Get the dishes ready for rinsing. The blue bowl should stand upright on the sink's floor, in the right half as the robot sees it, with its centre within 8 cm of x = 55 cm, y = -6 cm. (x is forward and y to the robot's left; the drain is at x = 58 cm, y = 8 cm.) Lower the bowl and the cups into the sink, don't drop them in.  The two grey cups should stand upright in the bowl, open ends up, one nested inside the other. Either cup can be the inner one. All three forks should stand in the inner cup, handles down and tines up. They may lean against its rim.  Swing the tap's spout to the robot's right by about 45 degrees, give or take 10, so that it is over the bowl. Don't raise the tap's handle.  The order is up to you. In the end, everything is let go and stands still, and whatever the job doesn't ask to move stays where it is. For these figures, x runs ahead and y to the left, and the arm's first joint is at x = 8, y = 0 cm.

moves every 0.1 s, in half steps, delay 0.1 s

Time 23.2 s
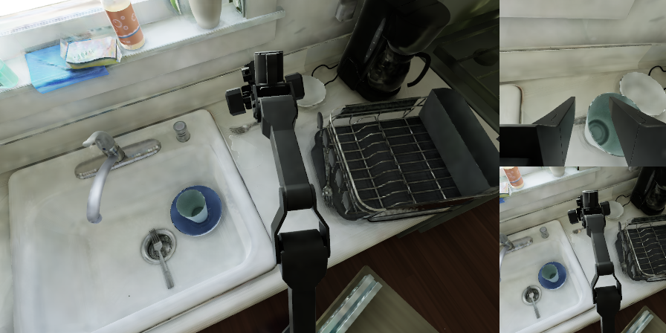C561 R511640388494560580597485519033

R496504501
hold
hold
hold
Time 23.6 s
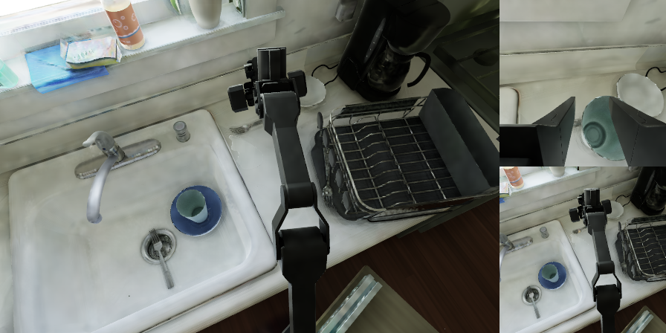C561 R511640389494560580597485519033

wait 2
R500512500498502500500
R498522502
R497530504496500499500
R499532504
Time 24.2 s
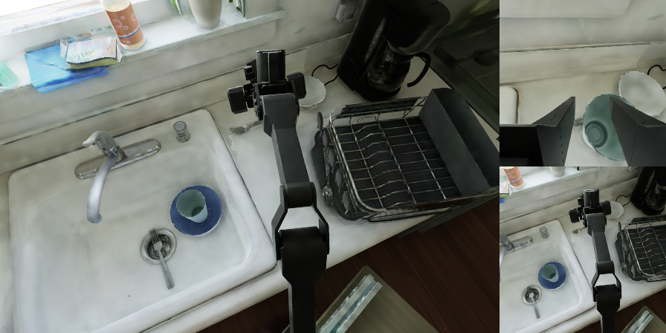C561 R511643389494561579597485518033

R499528504496502497500
R500524502
R498524502496500499500
R498526502
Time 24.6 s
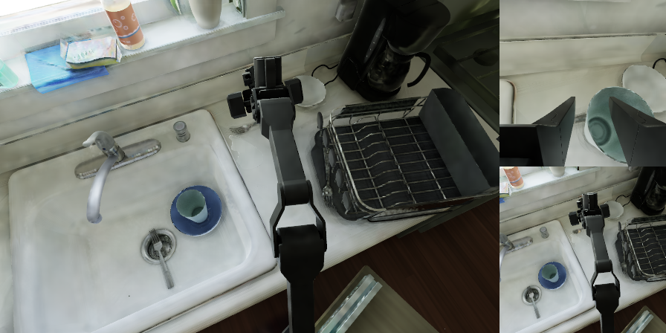C561 R510649390495563578597484518033

R502530502496500499500
R500532502
R499528504496502499500
R497524504
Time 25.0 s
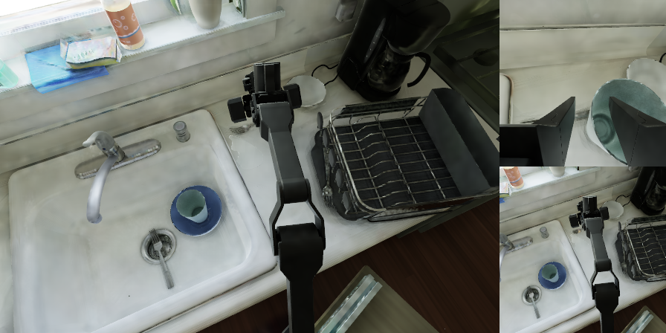C561 R510654390495564576597485519033

R498514502498500500466
R502502500500500500466
R502498500500500500481
hold
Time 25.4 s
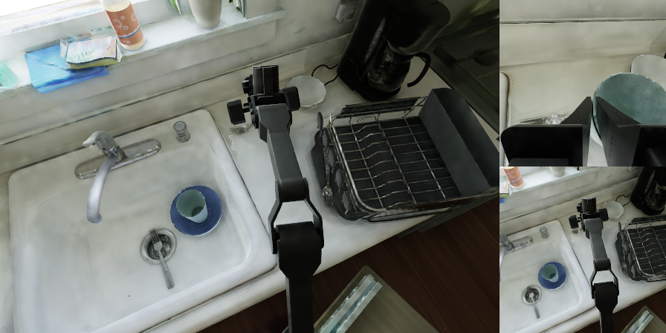C561 R510657390496565576597485519003

hold
hold
R500480498
R500460498
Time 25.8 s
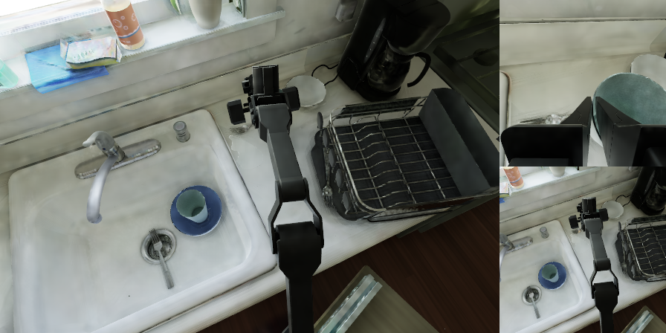C561 R510656390496566575597485519003

R467442480501488496497
R434438460499476492497
R413438449497468491497
R414434447495468491497
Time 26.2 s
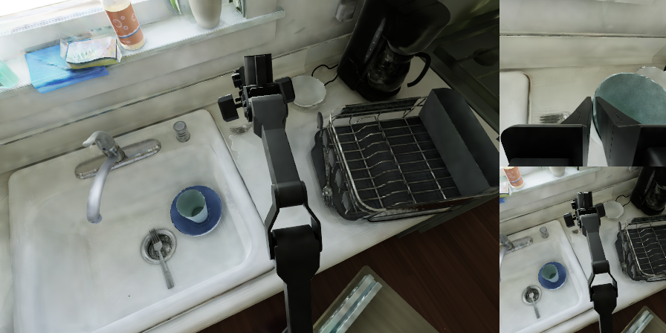C561 R502646385490566574594482529003

R452460469497482495497
R484484489500494498497
hold
hold
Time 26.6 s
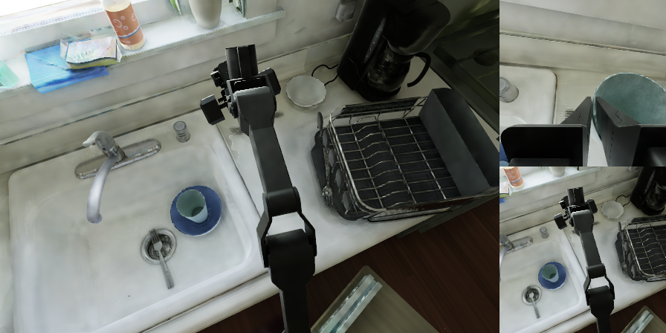C561 R493639380483568572590480540003

hold
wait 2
R496500497
R481504493500498500497
R458512483500496500497
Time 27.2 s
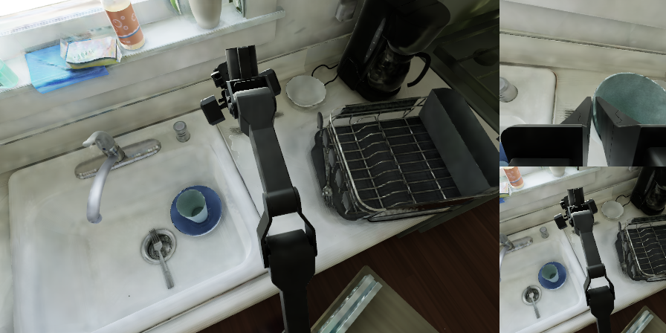C561 R493639380483567572590480540003

R440522471500494500497
R424528460500492500497
R415534449500492500497
R409538438500492500497
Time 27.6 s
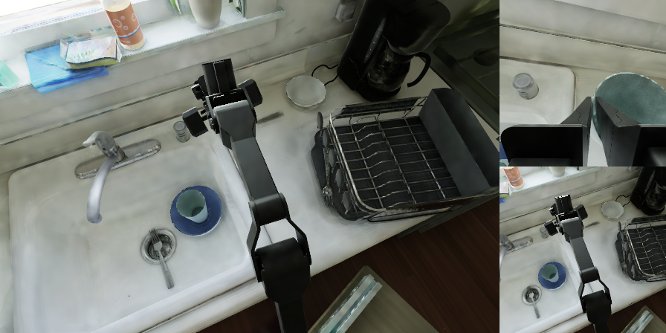C561 R480643373480567571588480544003

R407542425500490500497
R409544413500490500497
R417546405500490500497
R426546400500490500497
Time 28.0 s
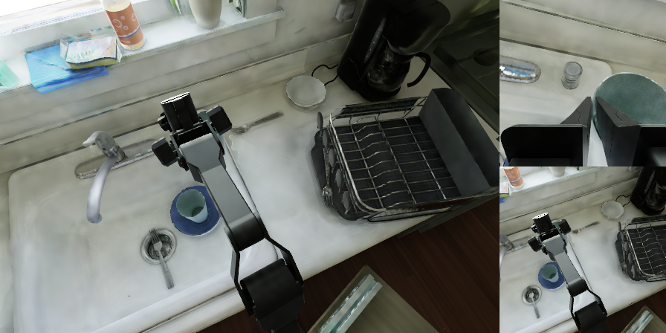C561 R461651357475567570584479550003

R436544398500488500497
R448542400502490500497
R459540406502492500497
R472536416502492498497
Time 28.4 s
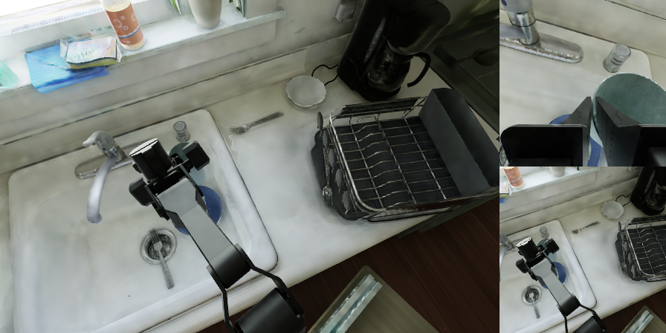C561 R449659337470566569580479556003

R480530430502492500497
R488520449
R493514468
R500506488
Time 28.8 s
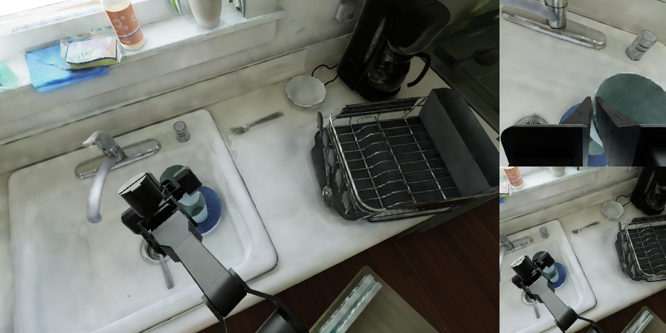C561 R445664324467565568578478559003

R501502496
hold
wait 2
R500514502
R499546508
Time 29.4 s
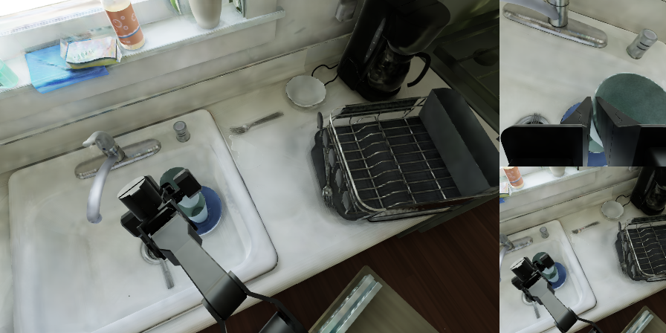C561 R445664323467565568578478558003

R496586510
R503612509
R506616503
R511600498
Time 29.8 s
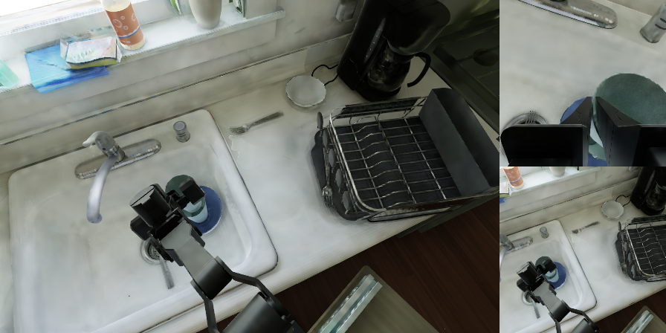C561 R446681324467565568579479558003

R509564495
R505528497
R500504500
hold
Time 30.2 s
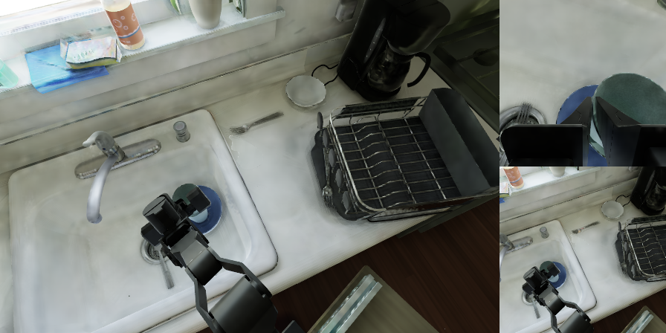C561 R447692324467565568579479558003

hold
hold
R500504498
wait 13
R498510500500498498497
R500524500
R500530502
R500528502
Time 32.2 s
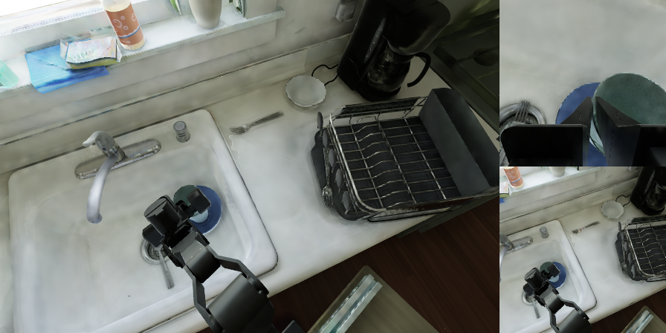C561 R447695324467566568578478559003

R502520500
R502506500498500500527
R500500500498500500527
R498500500500500500522
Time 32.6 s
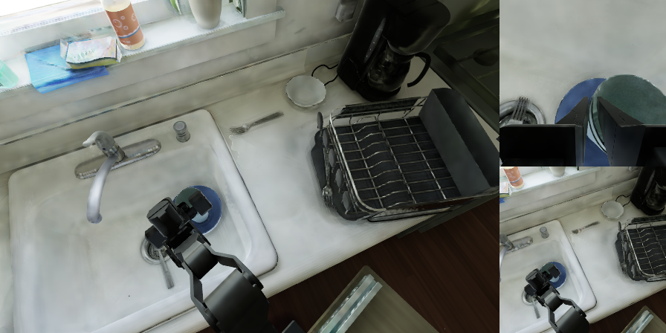C561 R448698324467566568578478559019

hold
hold
hold
hold
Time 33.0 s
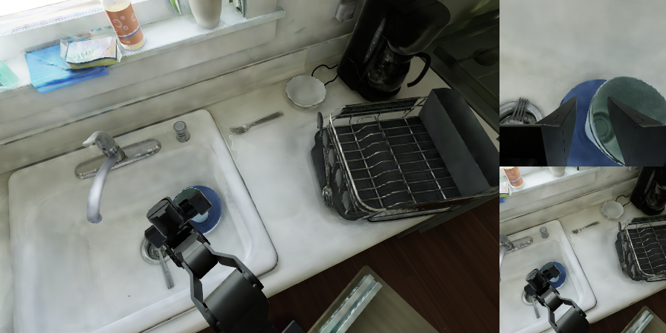C561 R447698324467566568578478559030

R500476502
R500450500
R504444474512500502504
R511450449522500504500
R513458435528502503508
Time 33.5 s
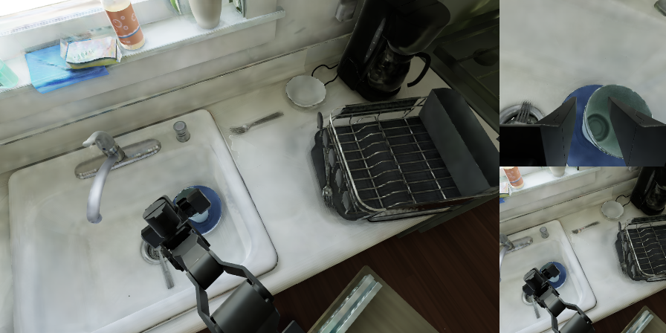C561 R448690321467562571578476558032

R513456437528502503505
R508472463518500503500
R500488488506500501500
hold
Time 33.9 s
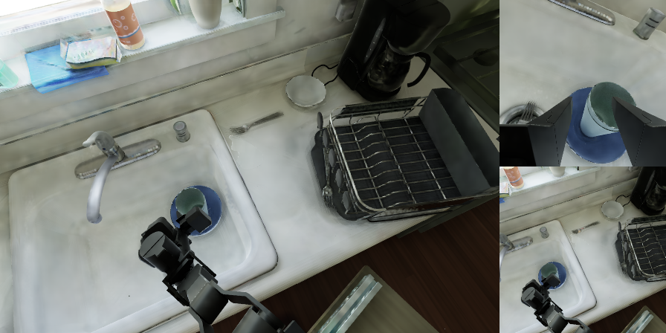C561 R450683311466550579578469554039

hold
hold
hold
R496504501
R489514502494500499500
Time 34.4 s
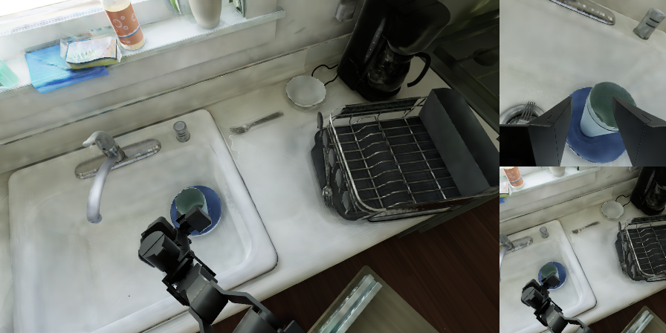C561 R449683311466551579578468554039

R477528504488502500500
R462542506482504499500
R455554504476506498500
R449564499472508495500
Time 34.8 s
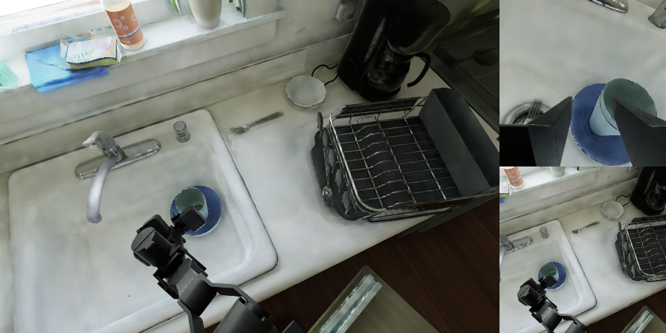C561 R444689312468558575579473555039

R450572497470510495500
R449578491469512493500
R453580488469514493500
R458582483469516491500
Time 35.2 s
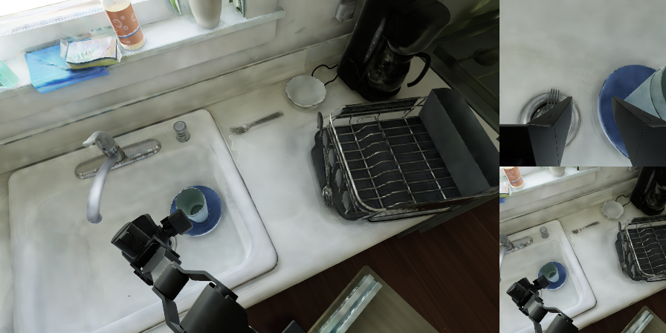C561 R435704311477574564582480553039

R464580475469516489500
R472574473472516487500
R479570470476516486500
R485564471478516486500
